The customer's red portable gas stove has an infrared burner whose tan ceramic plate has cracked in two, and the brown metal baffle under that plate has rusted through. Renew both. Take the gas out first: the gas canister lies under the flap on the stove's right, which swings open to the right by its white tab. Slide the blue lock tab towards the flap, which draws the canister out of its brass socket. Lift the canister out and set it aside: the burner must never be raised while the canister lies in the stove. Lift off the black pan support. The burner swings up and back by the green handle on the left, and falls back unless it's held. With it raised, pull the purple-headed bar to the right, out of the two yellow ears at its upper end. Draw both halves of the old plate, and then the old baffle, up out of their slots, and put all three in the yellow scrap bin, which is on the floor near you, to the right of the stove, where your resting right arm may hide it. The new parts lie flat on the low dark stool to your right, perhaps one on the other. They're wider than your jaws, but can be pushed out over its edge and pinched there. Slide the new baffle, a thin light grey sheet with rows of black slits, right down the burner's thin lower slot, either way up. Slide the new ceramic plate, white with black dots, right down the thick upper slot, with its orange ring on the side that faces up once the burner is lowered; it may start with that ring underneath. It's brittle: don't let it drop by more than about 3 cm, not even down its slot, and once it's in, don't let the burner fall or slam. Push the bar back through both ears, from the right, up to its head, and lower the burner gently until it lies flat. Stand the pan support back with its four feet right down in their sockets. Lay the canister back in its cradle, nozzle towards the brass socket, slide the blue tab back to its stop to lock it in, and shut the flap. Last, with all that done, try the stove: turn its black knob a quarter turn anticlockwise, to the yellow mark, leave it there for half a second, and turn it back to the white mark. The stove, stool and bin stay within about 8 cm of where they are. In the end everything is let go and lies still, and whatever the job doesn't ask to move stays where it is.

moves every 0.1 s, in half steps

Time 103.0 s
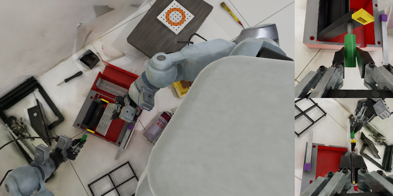C578 R459722280441570460419451534004e589682338 L428757262539580545590477464019e453679159

R488496504498500497497
R483496507496502495497
R488498507
R489506505
R492512503
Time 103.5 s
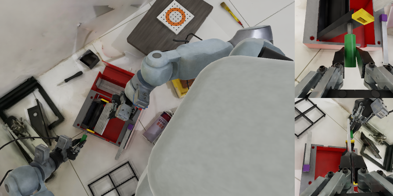C578 R457722281442570459419454536004e586684338 L428757262539580545590477464019e453679159

R492514503
R492514503
R492516503e498510487
R492516503e499510486
R495516504
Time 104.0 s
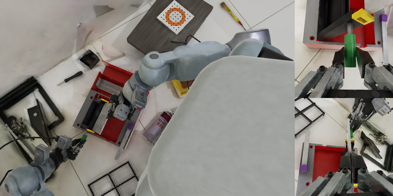C578 R455725281442570459419454535004e585685336 L428757262539580545590477464019e453679159

R496516505
R494516505
R494516502
R494516502
R492514503
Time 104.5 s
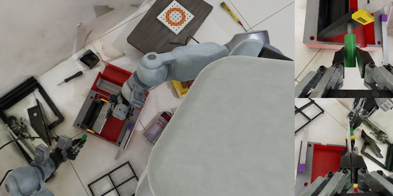C578 R454728282442570459419454536004e585686335 L428757262539580545590477464019e453679159

R492516503
R492516503
R497510502
R498506501
hold
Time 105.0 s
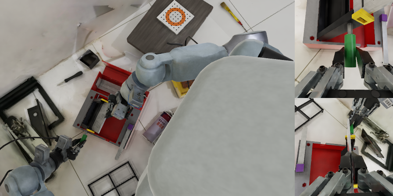C578 R452731282442570459419454536004e584687335 L428757262539580545590477464019e453679159

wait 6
R492518503
R483536507
R475552511
R472560513
R471564514
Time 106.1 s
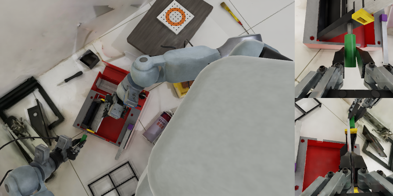C578 R447742284442570459419454535004e580689333 L428757262539580545590477464019e453679159

R471564514
R472560513
R472558513
R480544510
R488530507
